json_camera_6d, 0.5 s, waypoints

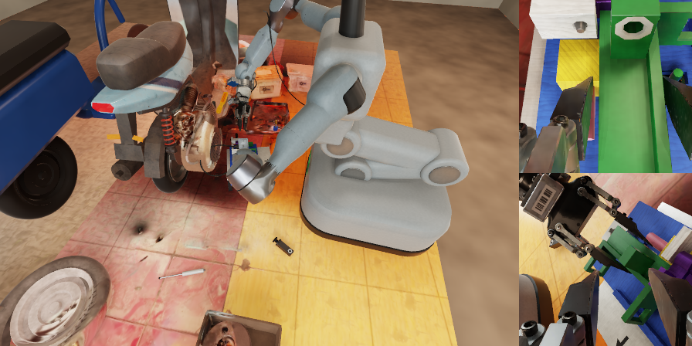R -86 -225 1302, -2 99 -12, -67 8 74, 34. L -80 -76 1324, -7 -9 99, 100 -7 7, 43. Camera 1126, 0 -65 -76
{"right": {"position": [-0.086, -0.225, 1.302], "rotation": [-0.746, -0.098, -0.659, -0.666, 0.076, 0.742], "gripper": 0.034}, "left": {"position": [-0.080, -0.076, 1.324], "rotation": [-0.064, -0.994, -0.094, 0.995, -0.071, 0.067], "gripper": 0.043}}

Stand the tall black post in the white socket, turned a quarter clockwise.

{"right": {"position": [-0.086, -0.224, 1.302], "rotation": [-0.746, -0.098, -0.659, -0.666, 0.076, 0.742], "gripper": 0.034}, "left": {"position": [-0.051, -0.030, 1.233], "rotation": [-0.234, -0.971, 0.046, 0.965, -0.226, 0.136], "gripper": 0.043}}
